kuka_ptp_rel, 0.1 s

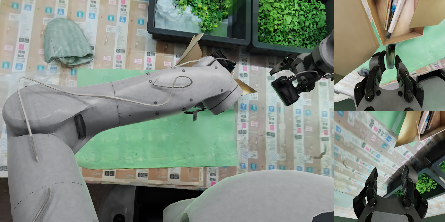R joints 20 -38 -40 -99 -61 -57 13, 365 -240 141, -10 17 -98, 85 52 0, 69. L joints 30 -70 -6 -98 39 29 -79, 332 16 94, 15 -5 -99, -73 -68 -8, 22. Camera 151 203 861, 18 -15 -97, -3 -99 15

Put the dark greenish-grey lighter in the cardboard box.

R: PTP_REL {A1 4.89, A2 2.06, A3 -5.42, A4 -0.01, A5 -6.08, A6 0.05, A7 -7.15}
R: GRIP(84.7)
L: PTP_REL {A1 -2.69, A2 -4.47, A3 1.34, A4 6.72, A5 -1.75, A6 -5.38, A7 1.83}
L: GRIP(0.0)
